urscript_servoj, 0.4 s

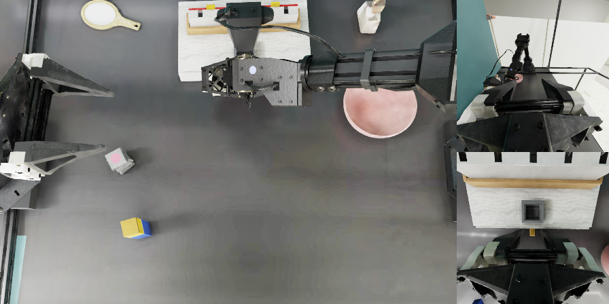R joints -12 33 -3 -25 56 89, 169 -3 29, 37 2 -93, 5 -100 0, 40. L joints -1 -54 68 -2 -13 -1, -5 173 307, -1 -100 -3, -100 1 4, 66. Camera -164 -9 804, 23 4 -97, 3 -100 -4
servoj([-0.2008, 0.5836, -0.0442, -0.4356, 0.9837, 1.5554]) # right
rq_move(99) # right
servoj([-0.0227, -0.9395, 1.1930, -0.0308, -0.2258, -0.0098]) # left
rq_move(0) # left

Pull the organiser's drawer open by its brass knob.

servoj([-0.1996, 0.5769, -0.0324, -0.4361, 0.9722, 1.5537]) # right
rq_move(235) # right
